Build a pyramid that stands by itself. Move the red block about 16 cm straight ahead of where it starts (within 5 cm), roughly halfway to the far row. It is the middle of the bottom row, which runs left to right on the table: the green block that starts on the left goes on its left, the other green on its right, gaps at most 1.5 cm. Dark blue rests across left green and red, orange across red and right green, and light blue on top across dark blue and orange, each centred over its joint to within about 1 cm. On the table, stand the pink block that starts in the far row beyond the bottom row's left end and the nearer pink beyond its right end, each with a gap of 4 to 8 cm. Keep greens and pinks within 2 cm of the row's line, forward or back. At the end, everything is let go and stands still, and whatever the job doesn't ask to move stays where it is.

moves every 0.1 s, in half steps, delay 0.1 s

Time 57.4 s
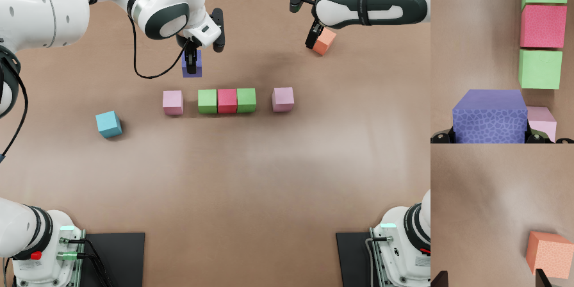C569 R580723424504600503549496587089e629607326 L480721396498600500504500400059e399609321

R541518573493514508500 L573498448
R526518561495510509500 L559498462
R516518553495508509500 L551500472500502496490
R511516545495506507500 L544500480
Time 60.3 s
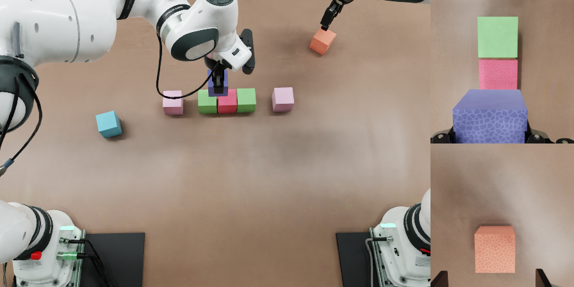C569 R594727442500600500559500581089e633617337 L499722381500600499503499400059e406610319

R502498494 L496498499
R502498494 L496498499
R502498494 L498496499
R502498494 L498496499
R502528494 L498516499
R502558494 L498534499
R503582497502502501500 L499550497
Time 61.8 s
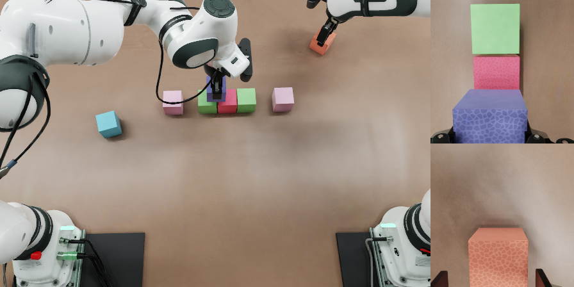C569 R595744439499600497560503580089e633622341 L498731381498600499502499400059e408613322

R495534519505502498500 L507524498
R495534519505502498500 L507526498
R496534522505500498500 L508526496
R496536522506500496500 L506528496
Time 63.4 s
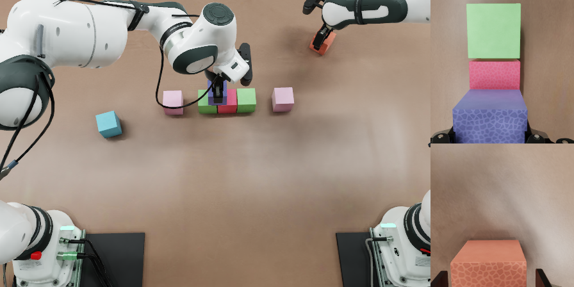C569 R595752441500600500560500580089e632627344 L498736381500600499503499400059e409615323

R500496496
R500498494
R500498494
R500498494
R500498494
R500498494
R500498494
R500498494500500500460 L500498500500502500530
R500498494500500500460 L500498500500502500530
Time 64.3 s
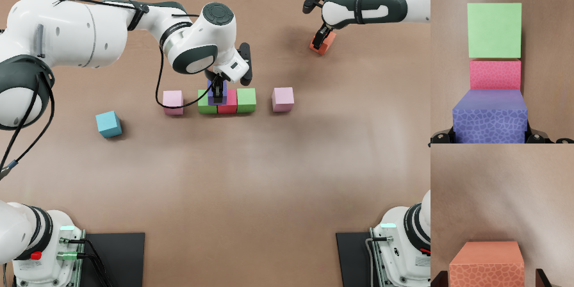C569 R595752442500600500560500580089e632627344 L498736381500600499503499400059e409615323

R500498494500500500460 L500498500500502500530
R502498494498500499460 L501498498500502500524
R502498494498500499460 L501498498500502500511
R502498494498500499460
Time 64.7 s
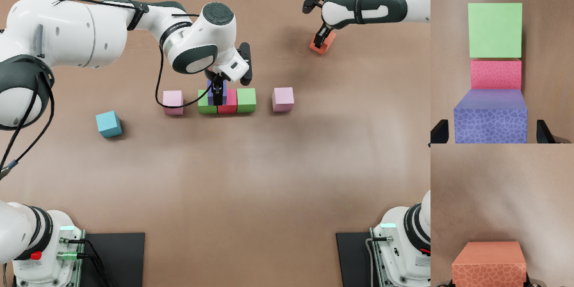C569 R594752442500600500560500580057e632627344 L498736381500600500503500400089e409615323

R502498494500500500460
R502498494500500500460
R503498497
R503498497
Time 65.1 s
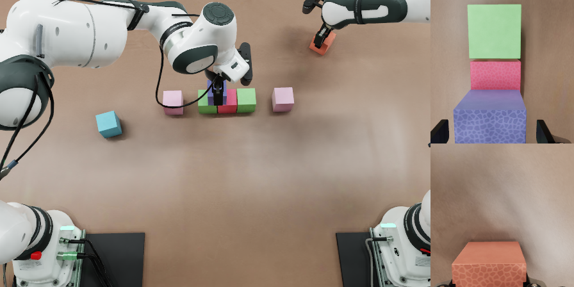C569 R594752441500600500560500580057e632627344 L499736381500600500502500400089e409615323

hold
hold
R502468501 L498476499
R500438500500496500490 L498450499
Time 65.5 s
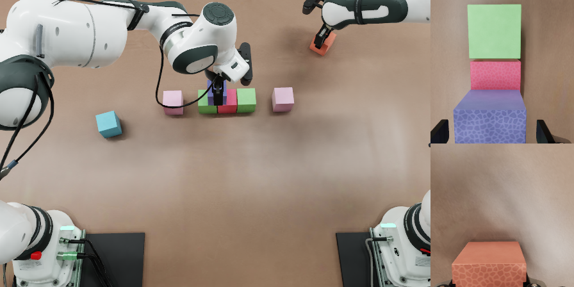C569 R595751441500600500560500580057e632626343 L499736381500600500502500400089e408614322

R486404491500490500490 L484430496500498500500
R472378479499482502490 L470418493
R459386468499478502490 L448436485498494499500
R451404458499476502490 L431458474496494499500
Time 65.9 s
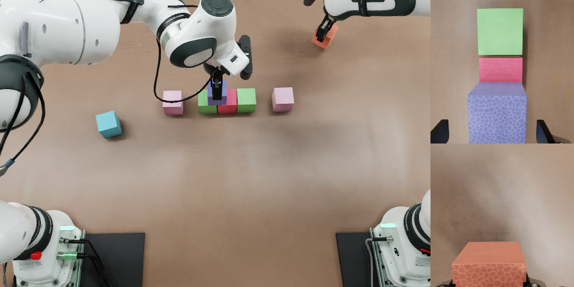C569 R593739440501600500558499582057e632621340 L497727382500600502502502400089e406611320

R445430452499478504490 L417482465494492500500
R442448449496478505490 L413492463494492498500
R437460446496478505490 L418496463495490496500
R432462447496478505490 L419496465498490495500
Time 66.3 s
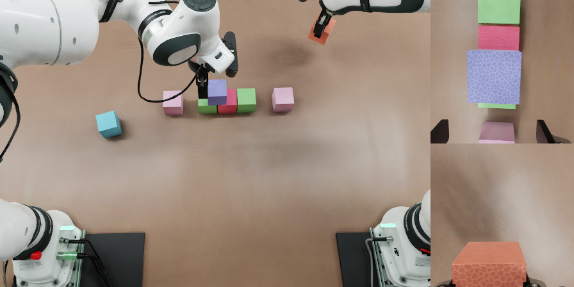C569 R586727435503600501551498586057e631614334 L487723380498600501505501400089e401605315

R428464447498478506490 L421494466498490495500
R424464446498478506490 L421490466498492495500
R424466446498478506490 L420490468498492495500
R423468443497480507490 L422488469500492496500
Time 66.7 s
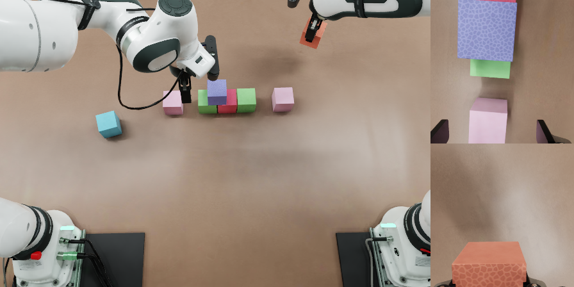C569 R577723427503600501543498590057e628610329 L475724377498600500509500400089e395599309

R423472443495480507490 L423490471500490494500
R423474443495480507490 L424490469500490494500
R420476445495480507490 L425490472500490494500
R420478445495478507490 L422490473500490494500
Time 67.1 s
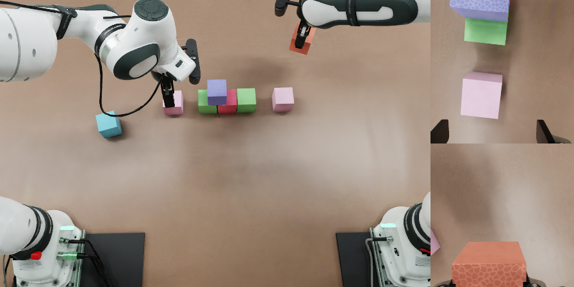C569 R565719417503600501534498594057e625606325 L461724373498600499513500401089e390595301

R418480444495478507490 L424488476500490494500
R418480444495480507490 L423488478502490494500
R418482446497480507490 L424488480502490494500
R418482446497480507490 L424488480502490494500
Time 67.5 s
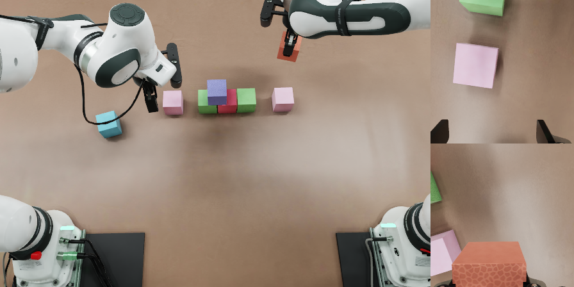C569 R554717409503600501526498597057e622605322 L449725369498600499517499401089e387591293

R418484446495480507490 L426488481502490494500
R418486446495480507490 L425488483503490493500
R420488447496480505490 L425488483503490493500
R420490447496480505490 L425488483505490493500
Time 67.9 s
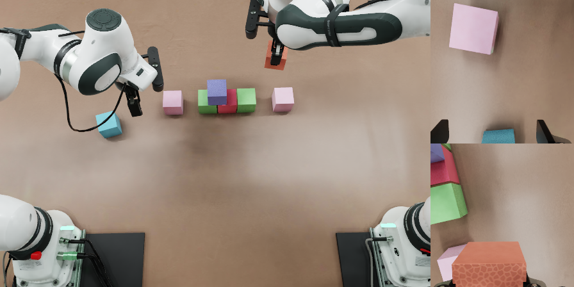C569 R543716400502600501517499599057e619604320 L436725366497600498520499402089e385589286

R419490448498482506490 L427490483505490493500
R418492450498482506490 L430490482505490493500
R421494454499482504490 L432490483503490493500
R426498458499484504490 L437488485503490493500
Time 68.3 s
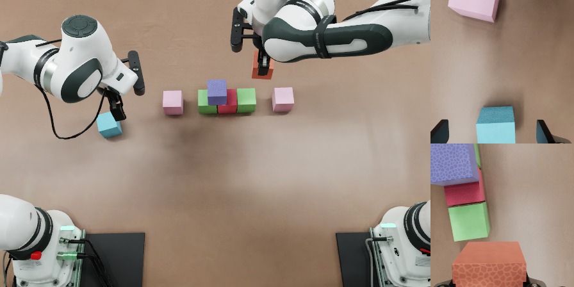C569 R532716391502600501508499600057e616604319 L424726363497600498524499403089e382588279

R438500471499486504490 L452488491505492493500
R446502480499488504490 L463488495505494493500
R454504487499490504490 L474488497505494493500
R456504492497492503490 L479488499503494491500
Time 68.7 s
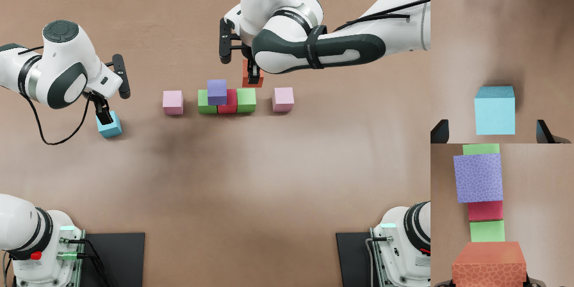C569 R524715384501600501502499600057e614604317 L415727361497600498527499404089e381588275

R457506495497494503490 L483488500503494491500
R458506497497494503490 L486486503503496491500
R463506503497496503490 L494486504505496493500
R462506505 L496486505505496493500
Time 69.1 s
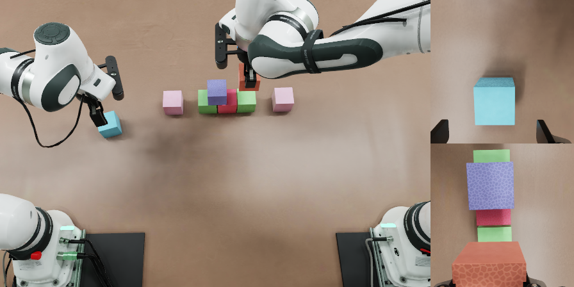C569 R522715381502600501499499600057e613604317 L411728360497600498528499404089e380588273

R462504505 L496486505505496493500
R458504504 L492486504505498493500
R456504503 L490486505505498493500
R459502506 L493486506505498493500
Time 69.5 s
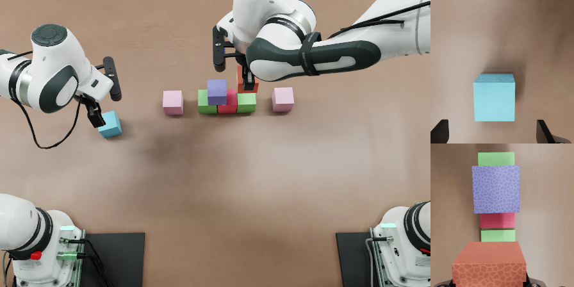C569 R521716380502600501498499600057e612605317 L409728359497600498528499404089e380588272

R462502511 L500484506505498491500
R467502515 L504484508505498491500
R468502516 L505484508503498493500
R468502516 L508484507503496493500
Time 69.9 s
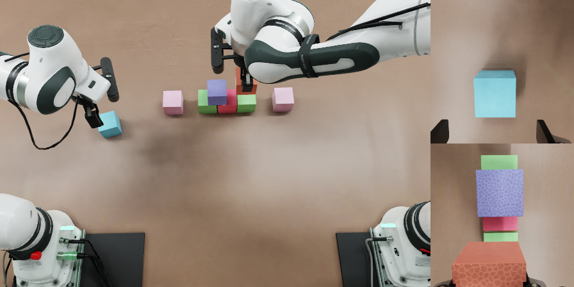C569 R520716379502600501498499600057e612605317 L408728359497600498528499404089e380588271

R468502516 L508484507503496493500
R470500517 L508486507503498493500
R475498516 L507488505
R484494513 L506494500
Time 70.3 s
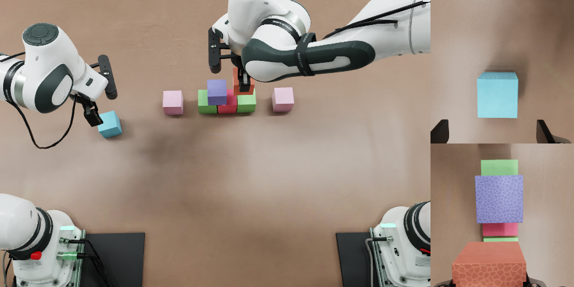C569 R517717379501600499498501600057e611606319 L408726360500600499530499404089e379588270

R492492510 L508500496
R499492504 L506504496
R503492499 L503504497
R505496498
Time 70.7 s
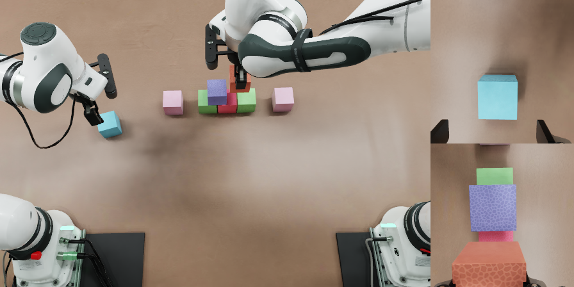C569 R515717381500600499498501600057e610608321 L409726360501600500529500404089e379588269

R507496498
R507496498
R507496498
R507496498
R507496498
R507498498
R507498498
R507500498
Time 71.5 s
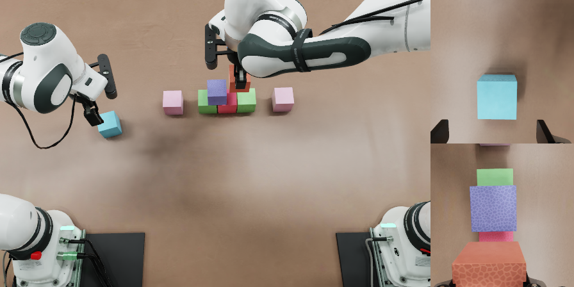C569 R515716381500600499498501600057e610608320 L409726360501600500529500404089e379588269

R505502498
R503502497
R501502496
hold
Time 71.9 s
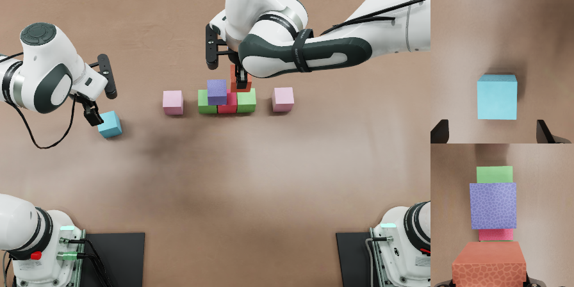C569 R516716381501600499498501600057e610607320 L409726360501600500529500404089e379588269

hold
hold
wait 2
R495524502 L500532500
R495548502 L500560500
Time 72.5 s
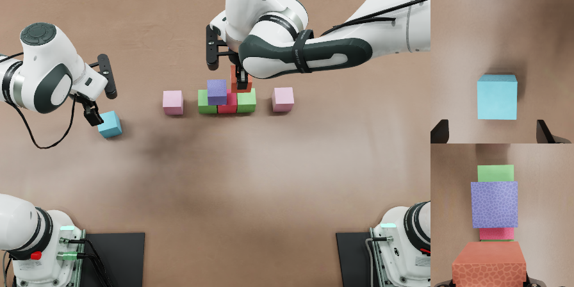C569 R516716381501600500498500600057e610607320 L409726360501600500529500404089e379588270

R491570501 L499586497
R489578502 L499596497
R484570503 L499580497
R482560504 L497566501
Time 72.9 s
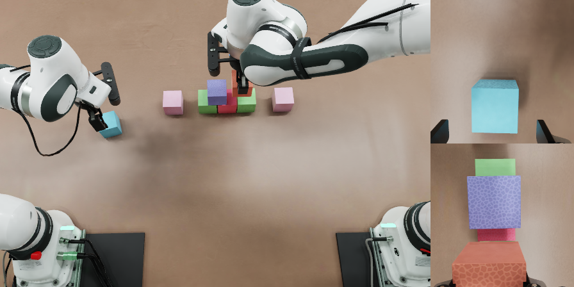C569 R517723380501600500498500600057e609608321 L409736359502600500530500405089e380588279

R481550506 L494552504
R483542506 L493540506
R483538506 L495532509
R483534506 L497528507
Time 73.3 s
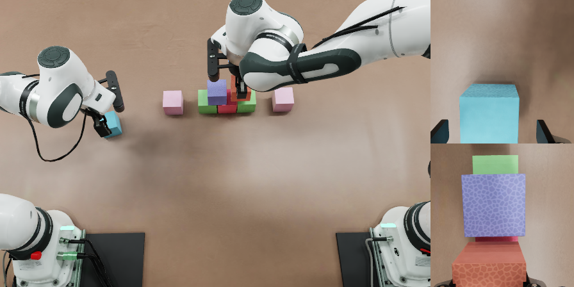C569 R517729380501600500498500600057e608611323 L409745359502600499530499405089e381590289

R485530507 L497520507
R485528507 L497518507
R485528507 L497518509
R483530504 L497518509
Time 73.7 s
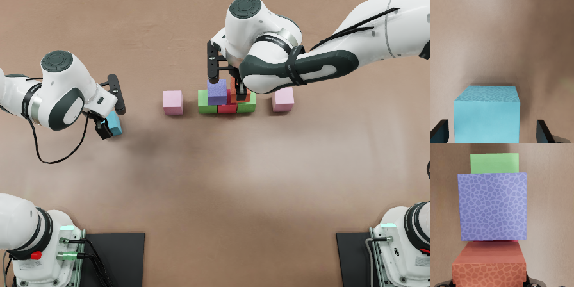C569 R517731380501600500498500600057e607612324 L409748358502600499530499405089e381590293

R483532504 L498520510
R483528504 L498514510
R483524504 L498510510
R485518505 L496504511
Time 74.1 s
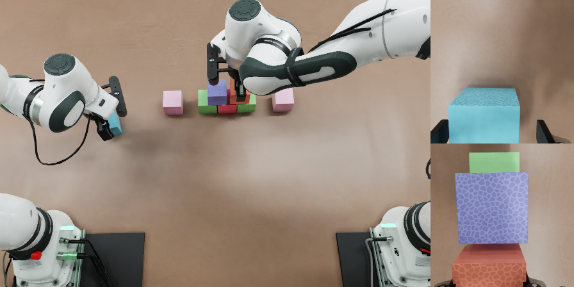C569 R516734380501600500498500600057e607613324 L409751358502600499530499405089e382591296

R485516505 L495500513
R485514505 L495498513
R487510506 L495498513
R489504507 L497500509
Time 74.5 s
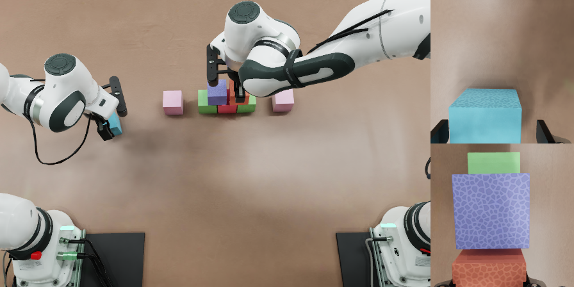C569 R516736380501600500498500600057e606614325 L409751359501600500530499405089e382592297

R492498505 L499502504
R495496502
R499496497
R501498496
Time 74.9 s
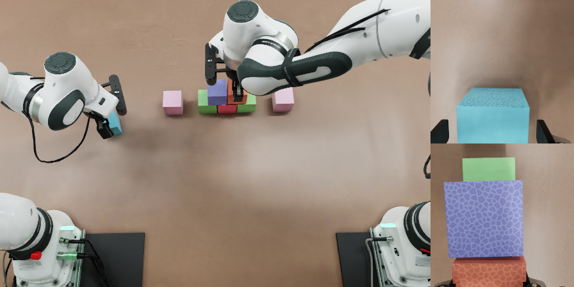C569 R514736382500600500499500600057e606615326 L409751360501600500530500404089e381592298

R502498494
R504498495
R503498497
R505498498
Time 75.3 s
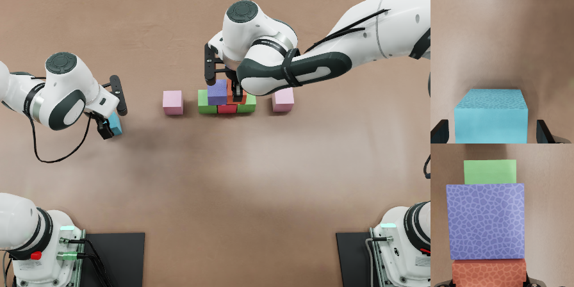C569 R514736381500600500498500600057e606615326 L409751360501600500529499404089e381592298

R505498498
R504498500
hold
hold
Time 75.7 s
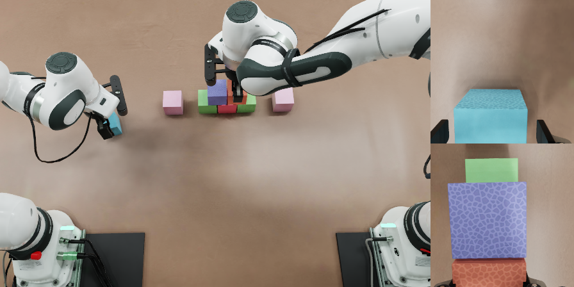C569 R514736381500600499498501600057e606615326 L409751360501600499530499404089e381592298

R502498501500500500533 L498498499502502501460
R502498501502500501533 L498498499502502501460
R502498501502500501533 L498498499500500500460
R502498501500500500525 L498498499500500500460
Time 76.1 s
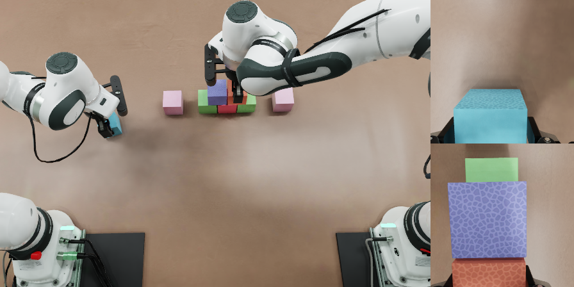C569 R514736381500600500498500600071e606615326 L409751360500600500529499404065e381592298

R502498501500500500512 L498498499500500500460
L498498499500500500460
L498498499500500500460
hold
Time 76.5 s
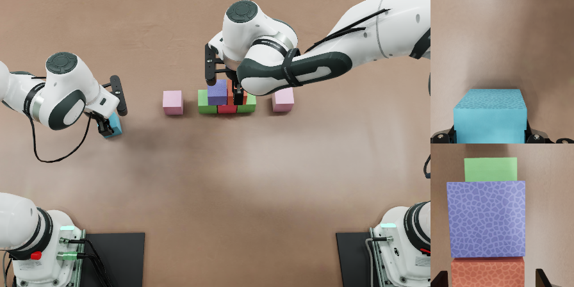C569 R514736381500600500498500600089e606615326 L409751360500600500529499404059e381592298

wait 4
R501468498 L500466500
R501438498 L502434501
R515408499 L519398505502506501490
R530388499 L537370510504510500490
R555402497 L555376512504512500490
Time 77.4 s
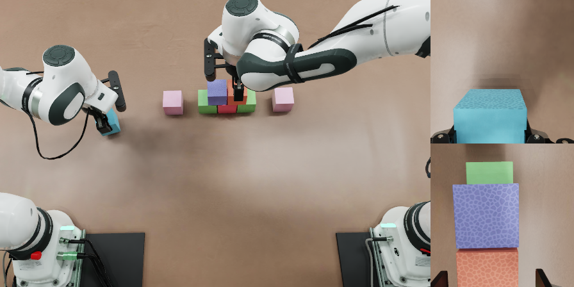C569 R514730382501600501498499600089e607613325 L409746360500600498530498405059e381590292

R573424493 L569392511504512500490
R590454489495496502500 L577416510503512497490
R598472483495496502500 L585436513500510496490
R601484482495496502500 L591450515498508495490
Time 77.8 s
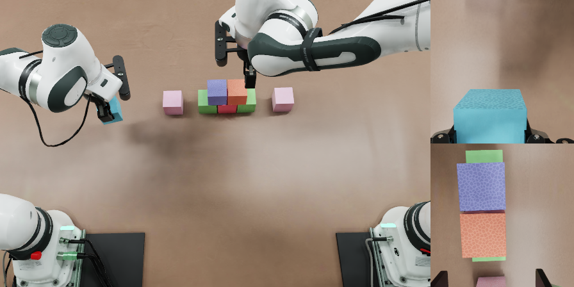C569 R524716384502600502499498600089e613605318 L417727362498600501524501403059e381588276

R598486483497496503500 L596456519498506495490
R595488486498496506500 L600460518497506497490
R594488488500498506500 L604464520497504497490
R593490490500498506500 L607470521495504496490
